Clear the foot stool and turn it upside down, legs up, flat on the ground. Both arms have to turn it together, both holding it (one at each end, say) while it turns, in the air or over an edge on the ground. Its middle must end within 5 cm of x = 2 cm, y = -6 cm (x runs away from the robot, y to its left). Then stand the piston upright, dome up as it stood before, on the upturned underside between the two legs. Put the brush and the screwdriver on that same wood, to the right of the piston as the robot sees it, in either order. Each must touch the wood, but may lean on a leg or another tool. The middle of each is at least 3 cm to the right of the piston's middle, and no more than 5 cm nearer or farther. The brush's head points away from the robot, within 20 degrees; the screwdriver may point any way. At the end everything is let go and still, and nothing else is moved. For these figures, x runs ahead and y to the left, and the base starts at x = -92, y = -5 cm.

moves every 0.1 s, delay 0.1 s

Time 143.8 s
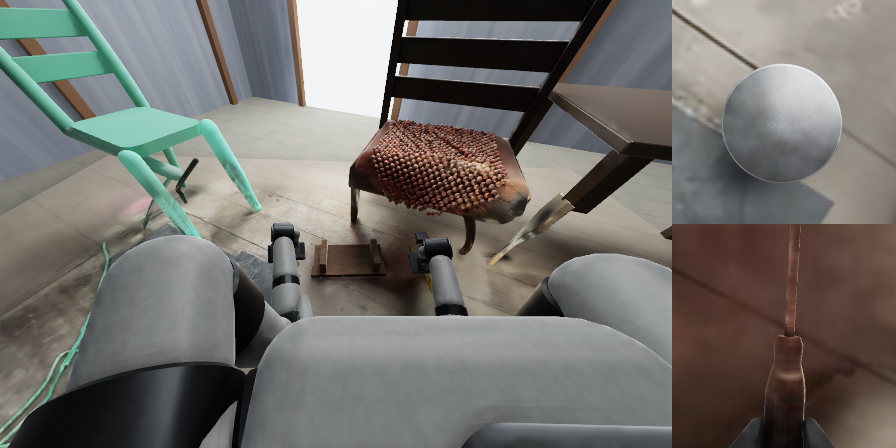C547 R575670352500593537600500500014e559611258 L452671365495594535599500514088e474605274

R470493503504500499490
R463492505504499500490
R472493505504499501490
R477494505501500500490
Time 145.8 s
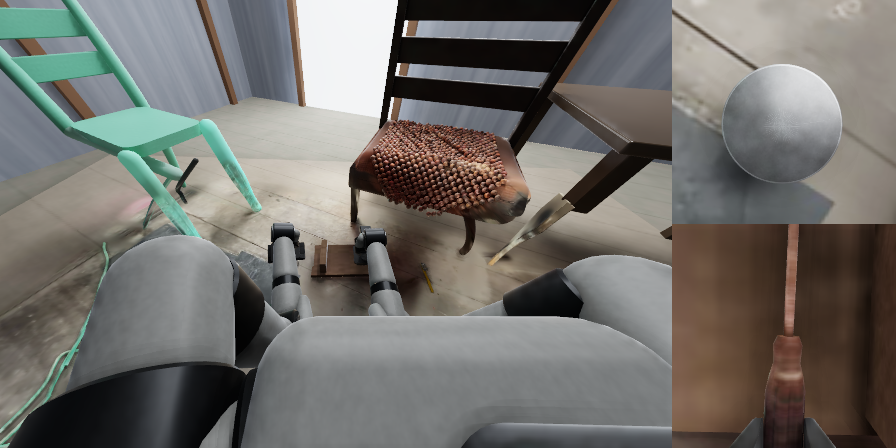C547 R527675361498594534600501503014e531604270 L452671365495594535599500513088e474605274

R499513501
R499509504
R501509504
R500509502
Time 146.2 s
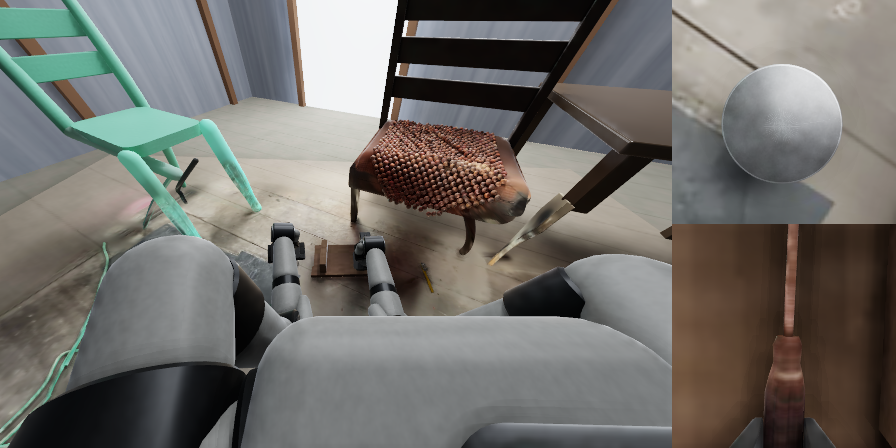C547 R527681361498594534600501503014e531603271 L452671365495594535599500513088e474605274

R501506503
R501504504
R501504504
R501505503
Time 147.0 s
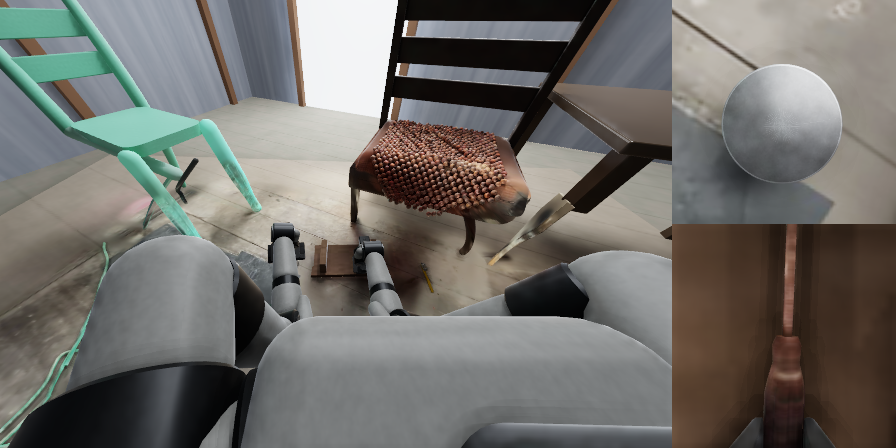C547 R527687361499594534600500503014e531602273 L452671365495594535599500513088e474605274

R501499502
R501499502
R501498502
R501499502
hold
R501499502
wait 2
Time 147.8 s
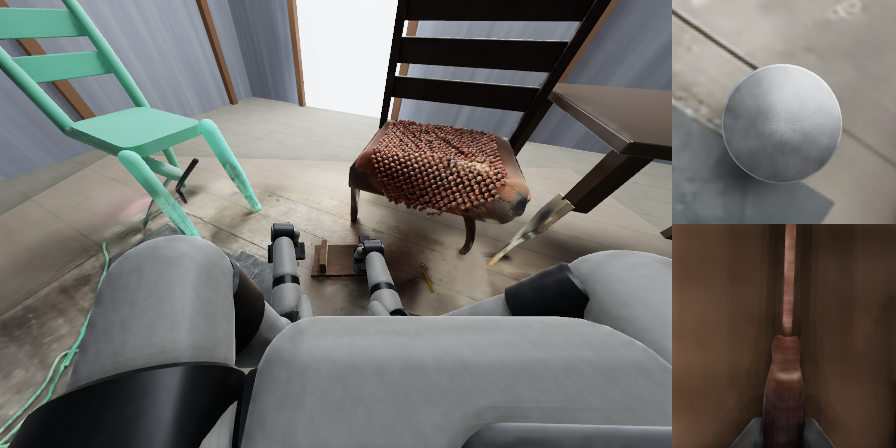C547 R527686361499594534600500503014e531602273 L452671365495594535599500513088e474605274

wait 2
R500500500500500500515
R500500500500500500515
R499497500500500500513
R499494500
R501474504498500499500
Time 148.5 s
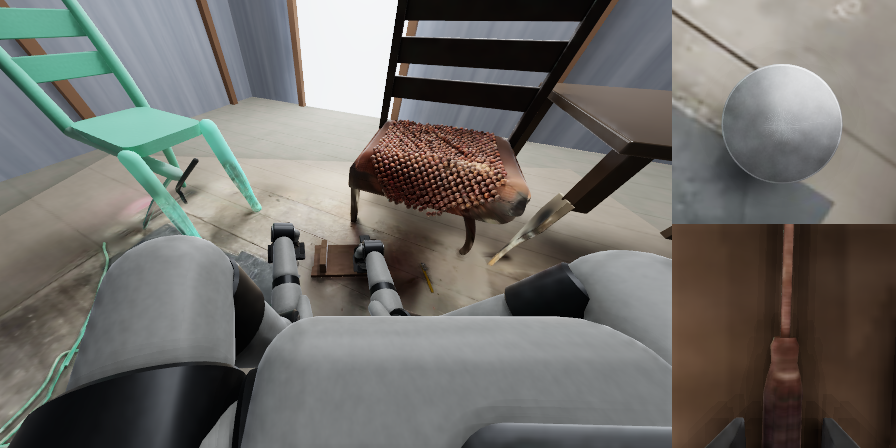C547 R528685362499594534600500503026e531602273 L452671365495594535599500513088e474605274

R499456507496500499500
R509456509
R519463511499500501500
R530482501499499500518e525507499
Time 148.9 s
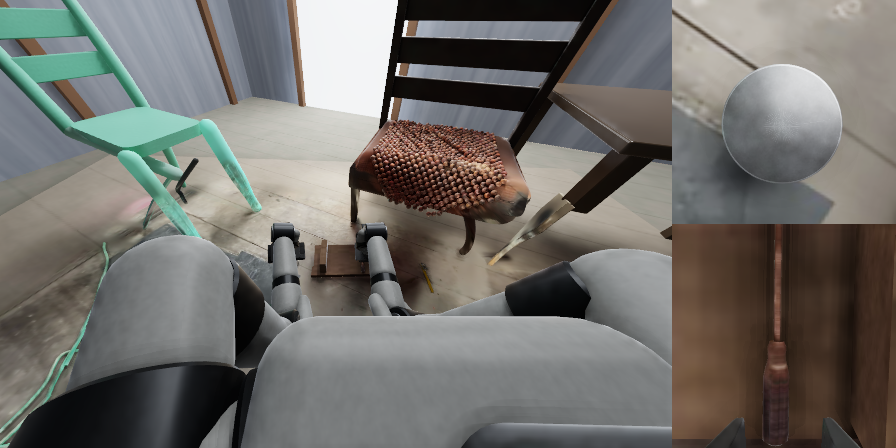C547 R530670364499595531600500502026e532602274 L452671365495594535599500513088e474605274

R536496493500499500518
R537502490501499500511
R534505487501499500500
R533506486501500501500
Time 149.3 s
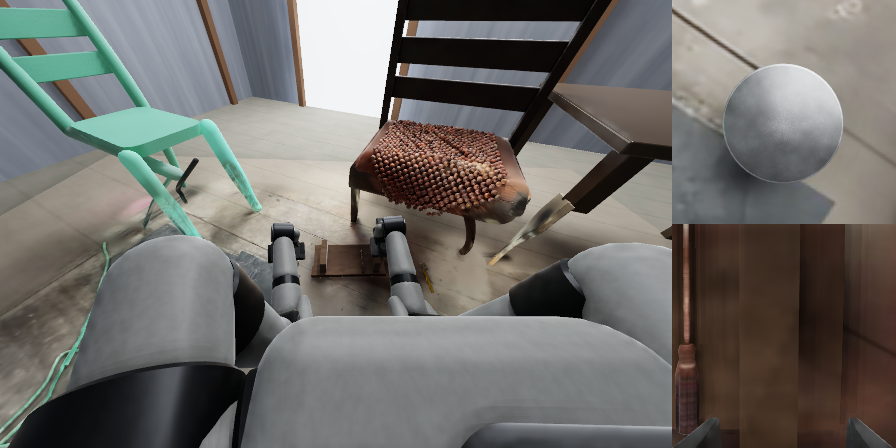C547 R544665365500594533600499502043e542605272 L452671365495594535599500513088e474605274

R535508484501500501500
R535512484499500501500
R536514485497500500500
R534514487496500500500
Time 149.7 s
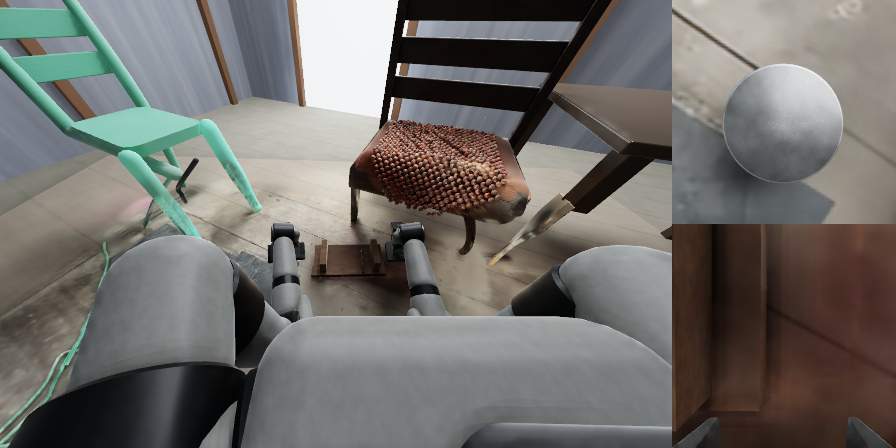C547 R557667360500594534600499502043e551608267 L452671365495594535599500513088e474605274

R533514489497499501500
R534514491497500501500
R535514491497500501500
R532513489499500501500
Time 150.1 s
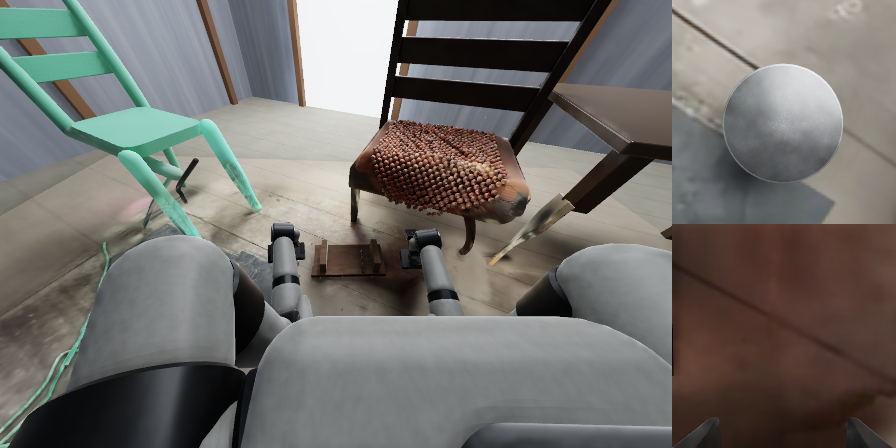C547 R571673356499595530600500502043e559608265 L452671365495594535599500513088e474605274

R532513485502499500500
R529514482
R521516480
R516513484500500501500
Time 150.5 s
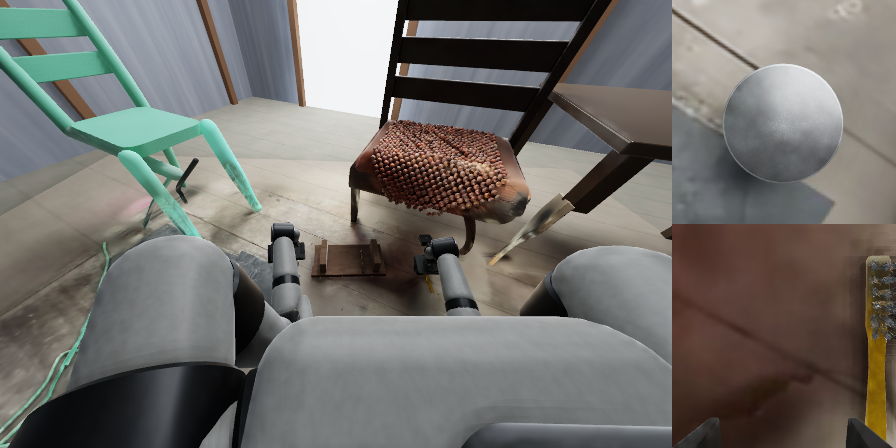C547 R582676353500595532600500502043e565609262 L452671365495594535599500513088e474605274

R514509489
R514510487501500501500
R512509489
R507508490
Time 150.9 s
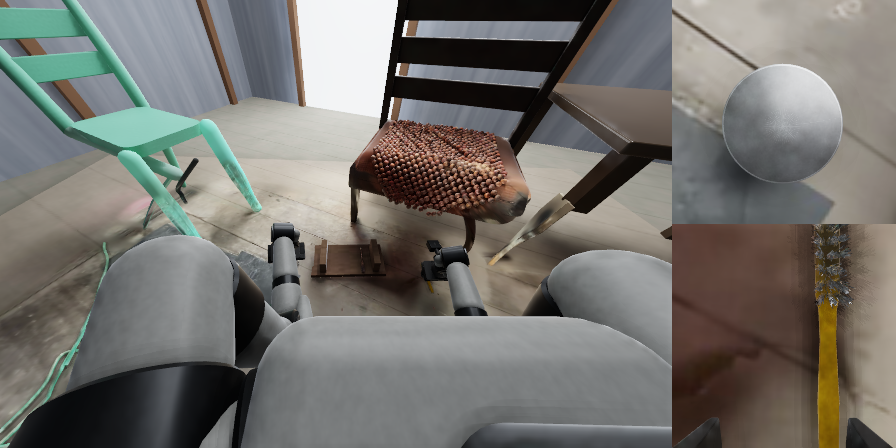C547 R589679349500594533600499501043e568609258 L452671365495594535599500513088e474605274

R506506493
R505506493
R505506493500500500500
R505507492
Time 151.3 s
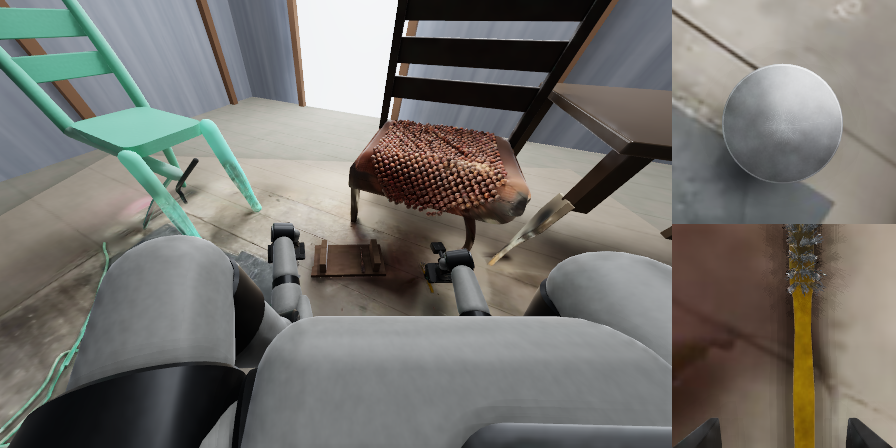C547 R593680347500594534600499502043e569609256 L452671365495594535599500513088e474605274

R505507492
R504505494
R501504495
R498505495
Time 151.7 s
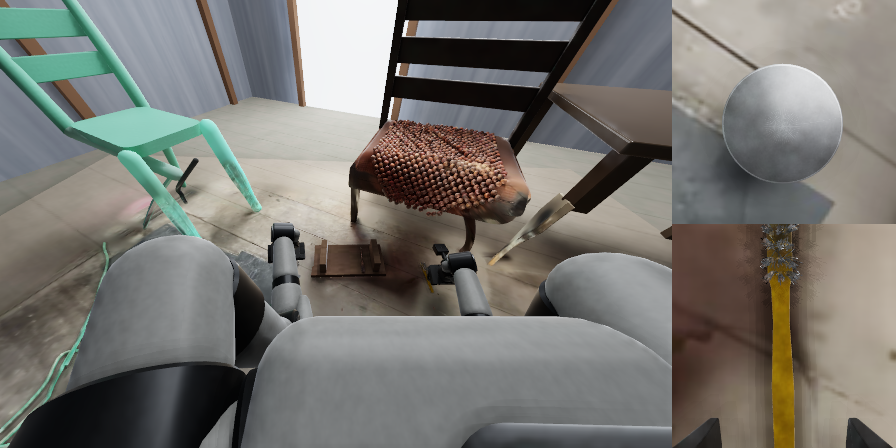C547 R595680346501594535600498501043e570610255 L452671365495594535599500513088e474605274

R498505495
R498504496
R498504496
R499503497
R499502498
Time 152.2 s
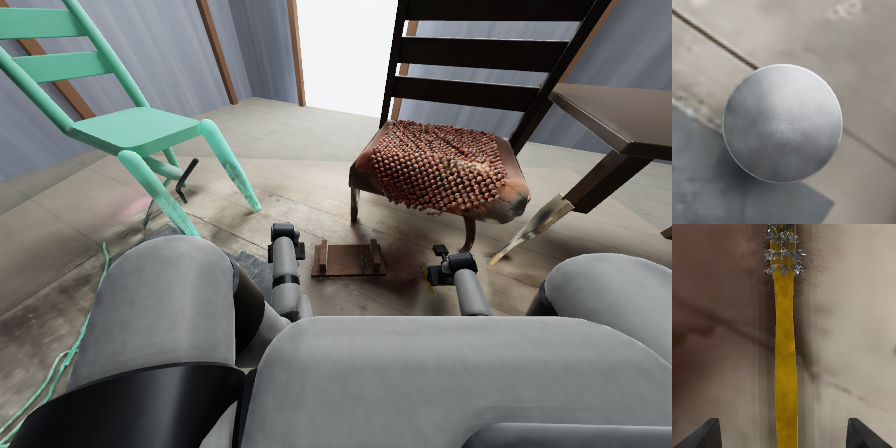C547 R595681345500594534600499501043e570610255 L452671365495594535599500513088e474605274

R499502499
hold
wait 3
R500509506 L499511507
R500515511501499500500 L498518513
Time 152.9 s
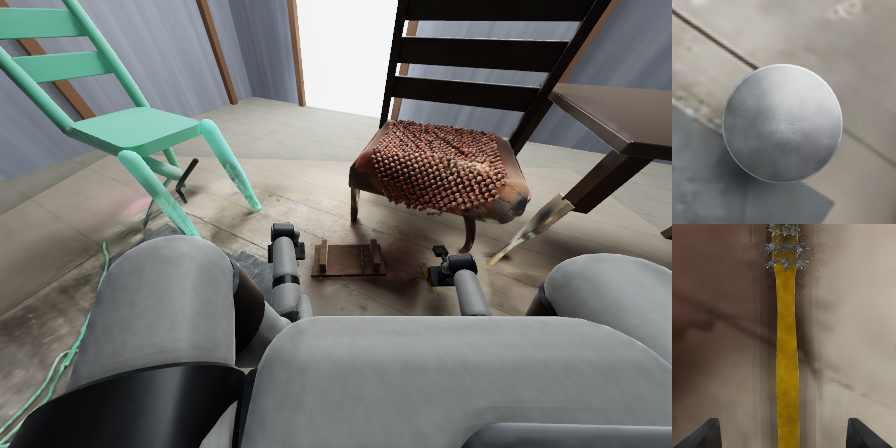C547 R595682345500594534600499502043e570610255 L452672365495594535599500513088e474604274

R501513511 L499518512
R502504514 L500510512
R504501513 L501509510
R503502510 L501512504
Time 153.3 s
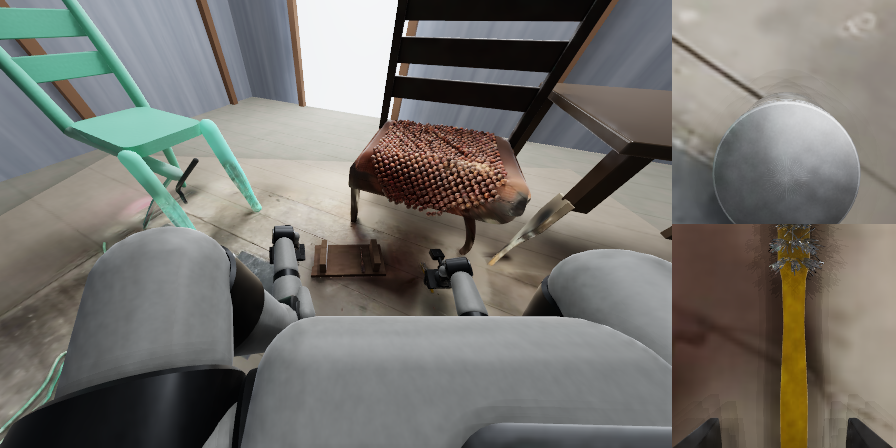C547 R594688346498594533600501503043e569609258 L451678368495594534599500513088e474601279

R502502507 L501510502
R502501507 L500507504
R503500508 L500506505
R503499506 L501503504
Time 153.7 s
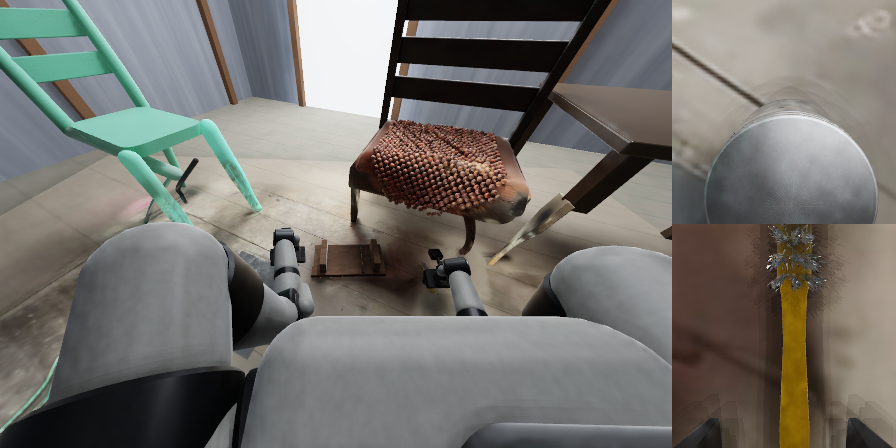C547 R594691348498594534600501503043e569608260 L450683369495594534599501513088e474599282

R503500505 L502504502
R503502505 L502506502
R502502505 L502506501
R502500505 L502502502
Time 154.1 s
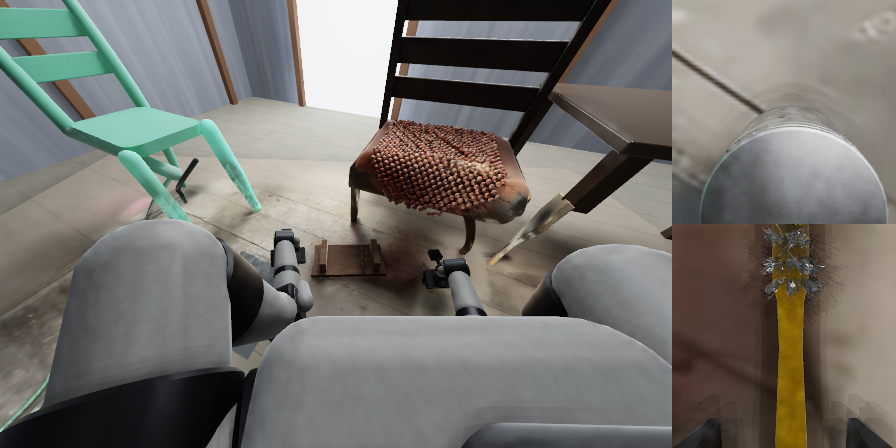C547 R594692348498594534600501503043e569608262 L450685369495594534599501513088e473598284

R502497505 L501499503
R502497504 L501499502
R502497504
R502498503
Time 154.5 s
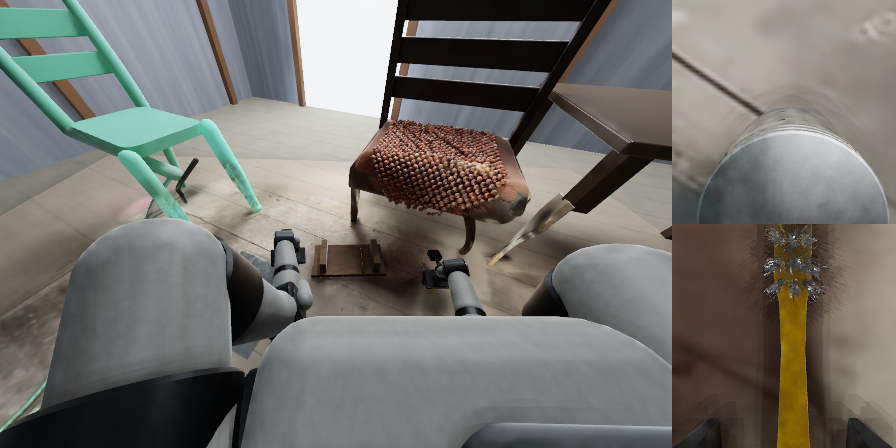C547 R594693348498594534600501503043e568608262 L450685369495594534599501513088e473598284

R502497503
R502498503
hold
hold
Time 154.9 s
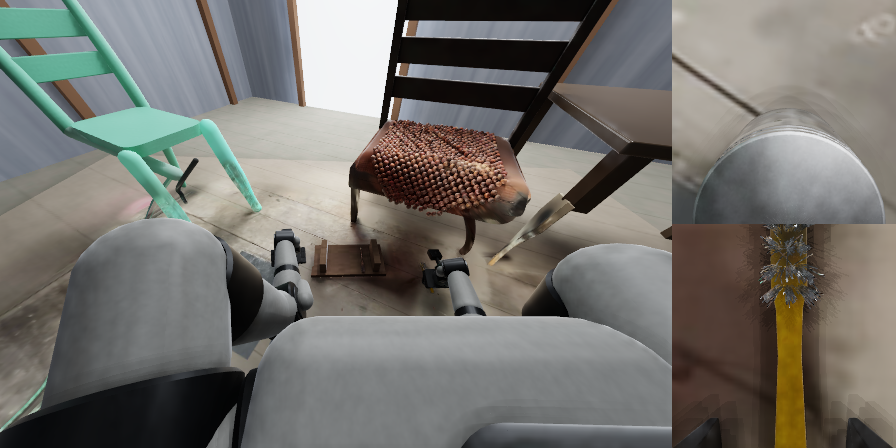C547 R595692349499594534600501502043e568608262 L450685369495594534599501513088e473598284

hold
hold
hold
R500502499500500500479 L500502500500500500480
R500503499500500500479 L500503500500500500480
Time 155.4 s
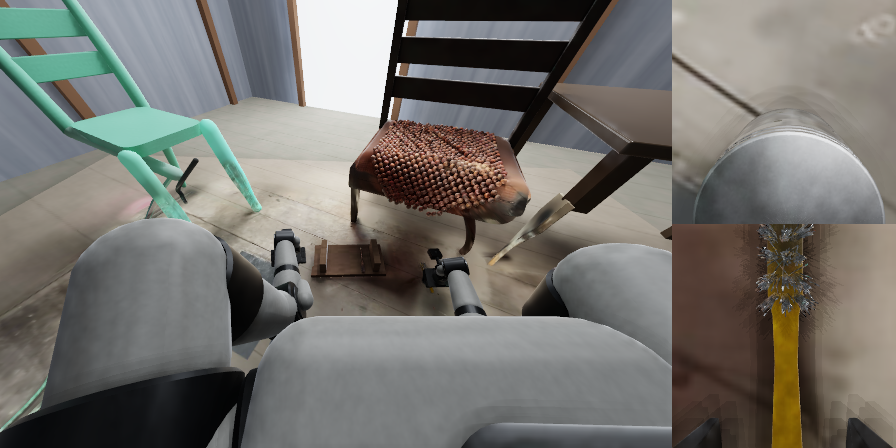C547 R595692349499594534600500502043e568608262 L450685369495594534599501513088e473598284

R500503500500499500466 L501503500500500500460
R499503499499499500480 L500501501500500500460
R500501500500500500492 L500499501500500500460
R499501500500500501492 L500500501500500500460
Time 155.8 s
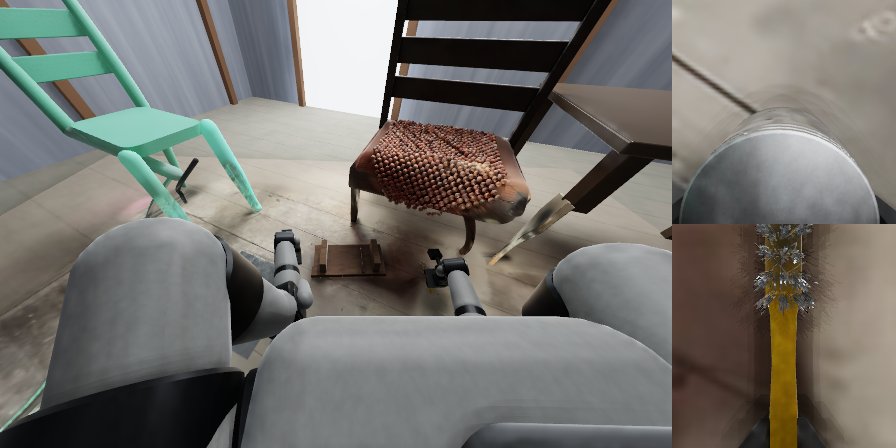C547 R595692349499594535600500503009e568607263 L451686369495594534599501514053e473597284

R499501500500500501492 L500500501500500500460
L500499501500500500460
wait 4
R500498499
R500494499
R494477501
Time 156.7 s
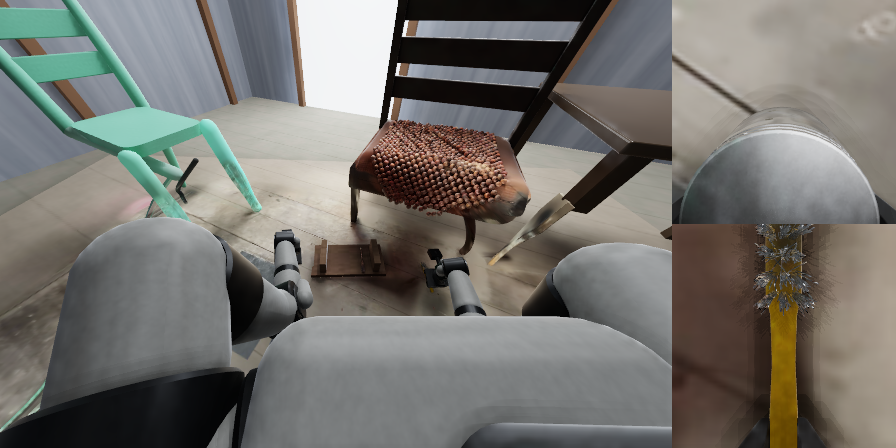C547 R595692350499594535600500502009e568608262 L451686369495594534599501514053e473597284

R490461503
R476463505
R461472508
R457483507
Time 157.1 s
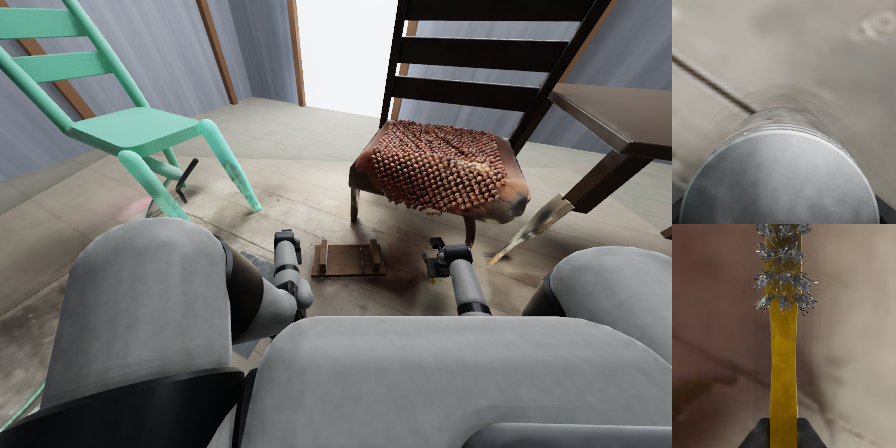C547 R590677353500593535600500502009e568608260 L451686369495594534599500514053e473597284

R460489506
R466489507
R475493505
R474491507
